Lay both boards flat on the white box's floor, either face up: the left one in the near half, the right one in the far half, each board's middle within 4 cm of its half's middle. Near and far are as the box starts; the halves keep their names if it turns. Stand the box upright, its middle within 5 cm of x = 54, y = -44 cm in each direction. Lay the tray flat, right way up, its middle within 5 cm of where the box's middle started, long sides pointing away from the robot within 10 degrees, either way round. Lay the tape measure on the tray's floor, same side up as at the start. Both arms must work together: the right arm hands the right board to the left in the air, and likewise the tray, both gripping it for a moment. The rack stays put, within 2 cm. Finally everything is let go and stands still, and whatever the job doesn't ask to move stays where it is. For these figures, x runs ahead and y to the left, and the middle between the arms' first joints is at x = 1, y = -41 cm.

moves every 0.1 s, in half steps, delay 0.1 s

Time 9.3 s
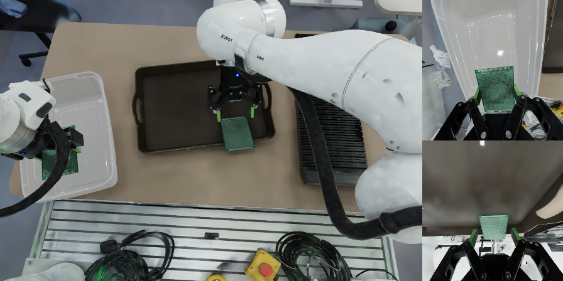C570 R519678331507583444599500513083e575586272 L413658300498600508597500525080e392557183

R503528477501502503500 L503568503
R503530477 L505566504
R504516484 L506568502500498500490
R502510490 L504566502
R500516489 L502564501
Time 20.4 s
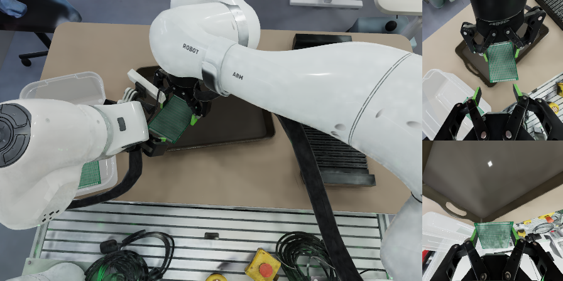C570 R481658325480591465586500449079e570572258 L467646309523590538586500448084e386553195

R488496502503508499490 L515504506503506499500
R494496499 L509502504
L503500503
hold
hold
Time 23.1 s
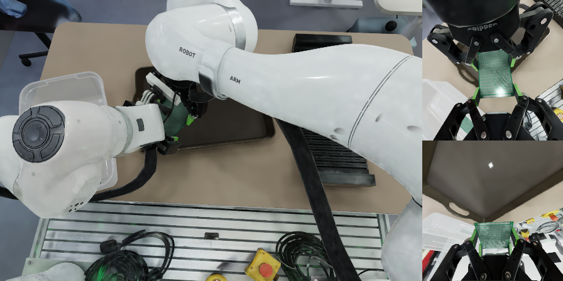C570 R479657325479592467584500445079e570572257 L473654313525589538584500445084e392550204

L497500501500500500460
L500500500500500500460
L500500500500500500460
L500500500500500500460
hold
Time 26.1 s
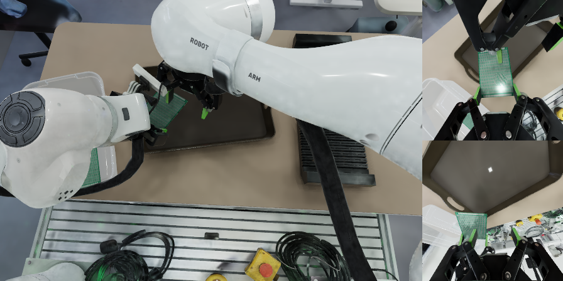C570 R489648323486594470591501459084e574566252 L465653319525589538584500446080e391550205

R552498464511468494500 L438494523499490502490
R540502472511468494500 L438494519497488501490
R532504477513468495500 L436492516497484501490
R520508483513466495460 L434492513497480501490
R513510486511466494460 L433494508497476501490
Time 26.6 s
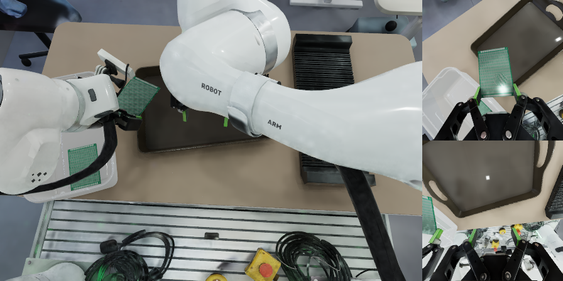C570 R499648316499598478599499490083e578558243 L448652325520590538590499457080e389551202

R504512491511468494460 L432496501496472500490
R503514493511468494460 L433494500495470502490
R505512489512466497463 L433494495497468503490
R505510489512466497472 L433494493497466503490
R506510492513468495482 L432496491495466502490
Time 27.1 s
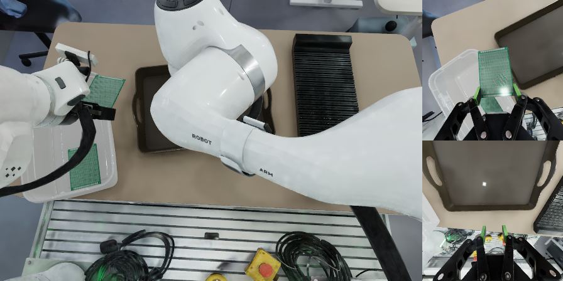C570 R500651313508599490597494522038e578557239 L431651325509592538599498483080e392552195

R506512492511468494491 L434494491494464504490
R504514491511468494500 L433494493494464504490
R506512492513466495500 L436494492495464502490
R504512491513466495500 L438494493495468502490
R504512491513468495500 L442494493495472502490
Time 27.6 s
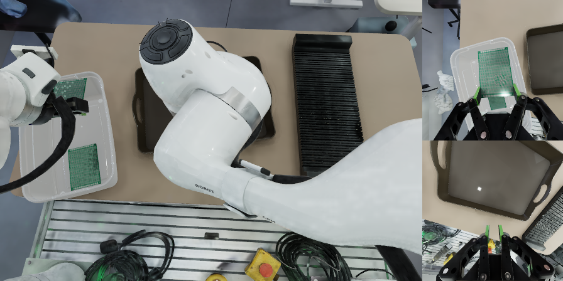C570 R500654312514599505585485550024e579555234 L414650324496594534599499516080e397554190

R507512494511468494500 L469496496497484501490
R506512492511468494500 L492498499
R507510490512468497500 L503500497
R504510491512466497500
R506512492513466495500
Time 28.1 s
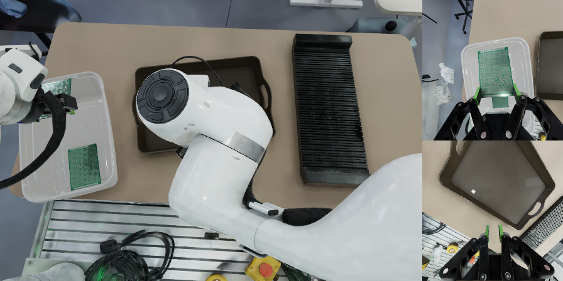C570 R500657310515597521564475572024e581552229 L408650323492595531597500525080e399554190

R503512493513468495500
R506512492513468495500
R508510492511468494500
R506512492511466494500
R503512493512466497500
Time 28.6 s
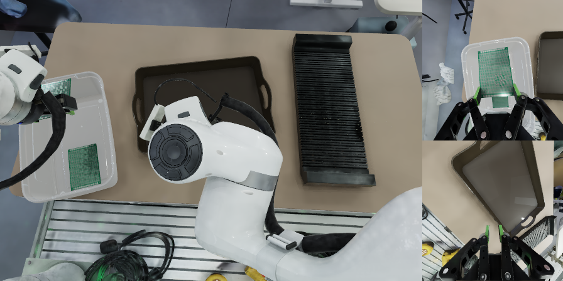C570 R500660308511593536536463585024e584550224 L408650323492594532597500526080e399554189

R506512492512468497500
R506510492513468495500
R505510493513468495500
R505512493512468497500
R506522501510468496500
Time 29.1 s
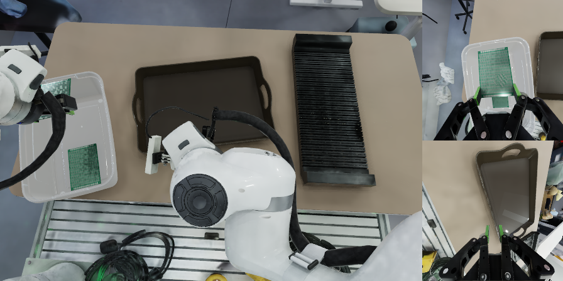C570 R499663305501588548506452587024e587549221 L408650323492594532597500526080e399554189

R505528509510470496500
R503522508507482499500
R502516510
R501512509
R500516511
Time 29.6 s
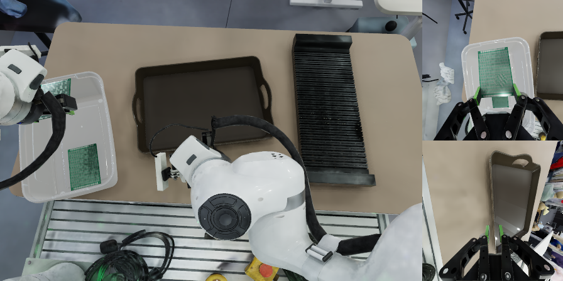C570 R499668306494585553490447584024e587550222 L408650323492594532597500526080e399554189

R502514512501500498500
R502510512
R501512509500500500500
R500514511
R501508507
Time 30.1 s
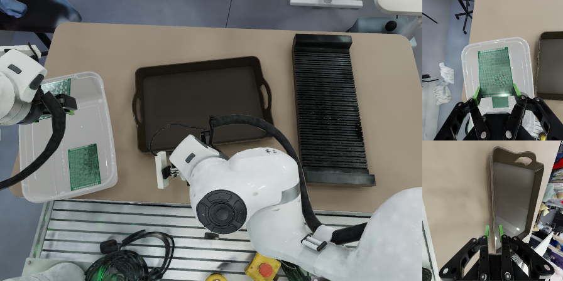C570 R499672308494585553489447584024e585551225 L408650323492594532597500526080e399554189

R503502503
hold
hold
hold
hold
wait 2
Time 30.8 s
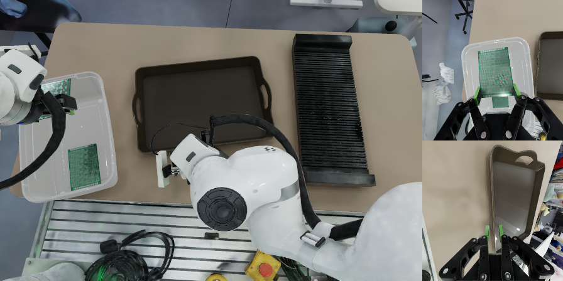C570 R499672309494585553489447584024e584551227 L408650323492594532597500526080e399554190

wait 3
R501518513503498499500 L500524500
R499534528 L500548500
R496544531 L502568501
R491534527 L501568503501500503490
R495522517 L500568500
R496522514 L499570502
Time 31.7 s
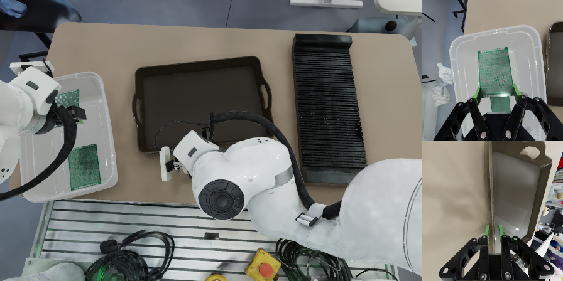C570 R499680314494584554488446583024e581554234 L408663322492594532597500525080e401552197

R496514509 L501568503
R494506504 L501566503
R496498500500500500476 L501552503
R498500499500500500476 L501540503
R498500499500500500478 L501518503
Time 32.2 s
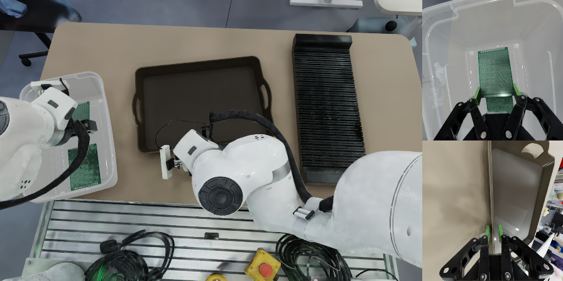C570 R499682316494584554488446583017e580555236 L408679322491594532597500525080e403549210

R498500499500500500489 L501506503
R498500499500500500493 L501500503499500502514
R498500499500500500493
R498500499500500500493
hold
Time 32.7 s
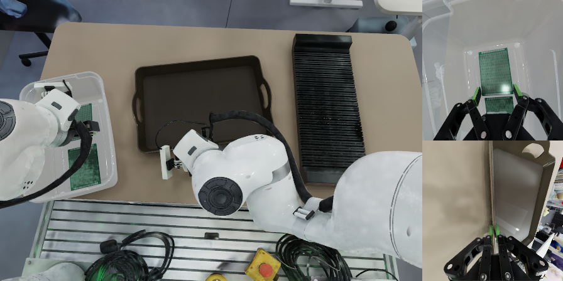C570 R499682316494584554488446583007e580555236 L408681322491594532597501525084e404549213

hold
hold
hold
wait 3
R504480502
R508458501
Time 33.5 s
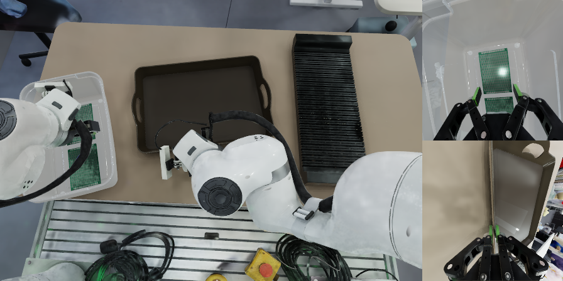C570 R499682316494584554488446583007e580555235 L408681322490594532597501525084e403549212

R515424500 L500474500
R521408496 L500446500
R526412496500498500493 L502408496
R529422497500496500493 L501396492
R535444500500492500493 L499406493
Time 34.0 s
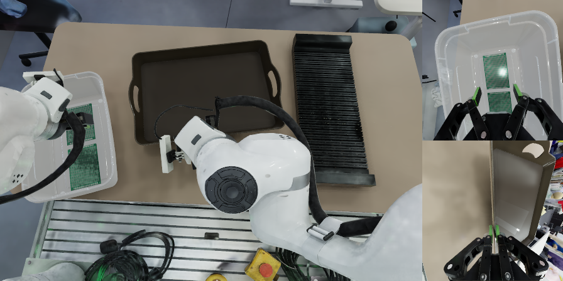C570 R503663316493584554488446583007e588550223 L408668323490594532597502526084e402551202

R538456499500490500493 L496426494497502497500
R533470499499490502493 L498446495
R545472502499486502493 L480458485493502486500
R558472503499480502493 L463468474489502480500
R570476499499478502493 L446482468488504473460
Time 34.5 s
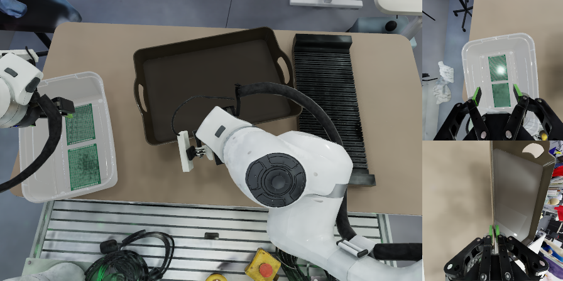C570 R512654316488584553479446582007e596547213 L404651321496596528597497525084e398554189

R566480498501478503493 L448494469488506473460
R562482498501476503493 L449500467488506473460
R565482501501476503493 L445498470488504473466
R565480500499476502493 L448496469488504473474
R564480497501476503493 L445498470488506473483
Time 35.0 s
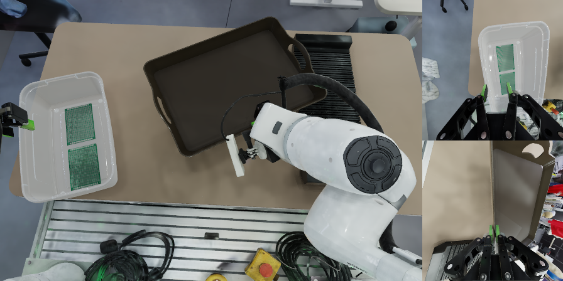C570 R530650316478584549462446575007e610548204 L389650312519597517594477525048e390556186

R564480499501476503493 L461512479490504478492
R565482500501478503493 L479524489493504482500
R564482499499478502493 L499520497498504490500
R564480499501476503493 L502504501
R563480501501476503493 L506492502
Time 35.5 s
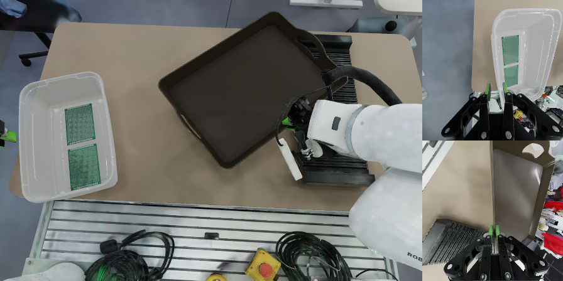C570 R548646316468585543447447566007e629552199 L381654308534594509591465524036e387554191

R563480501500476504493 L504498500
R561482500499476502493 L504498500
R558480501501478503493 L504498500
R534486502501488503493 L504498500
R528488501501490503493
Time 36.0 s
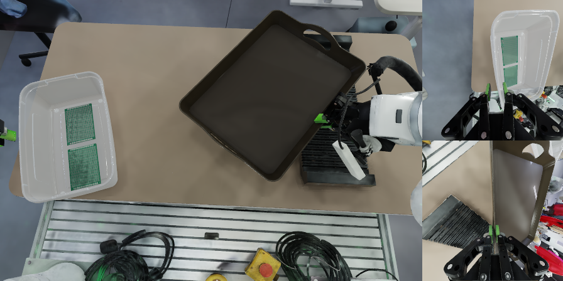C570 R564642316460584535435446554007e646561194 L381653308534594509591465524036e387554191

R528490501502488501493
R535486504501488503493
R527486503501490503493
R515492500502492501493
R513492501502494501493
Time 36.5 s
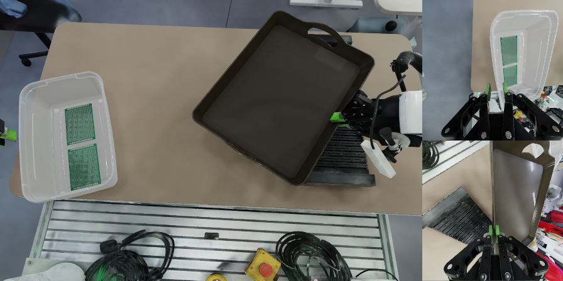C570 R572640316456585531430447548007e652566192 L381653308534594509591465524036e387554191

R514492502501494503493
R514492502
R512492503501496503493
R510492502502494501493
R510492502
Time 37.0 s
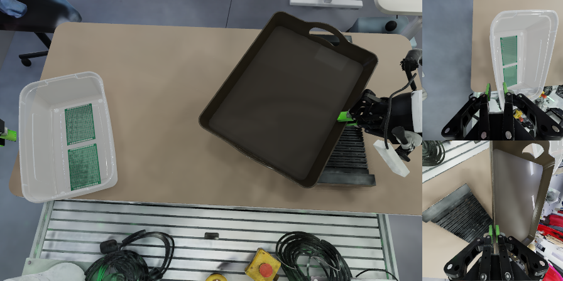C570 R575640316455585529428447545007e655568191 L381653308534594509591465524036e387554191

R504492502
R497496501e513510501
R497496501e511510500
R497496501
hold
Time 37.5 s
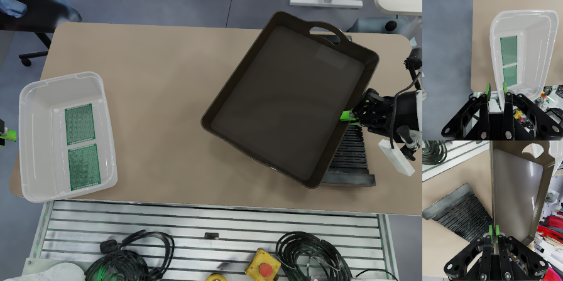C570 R576639316454584528428446544007e656569191 L381653308534594509591465524036e387554191

hold
hold
L508522501
L514544504
L517556505
L514548508
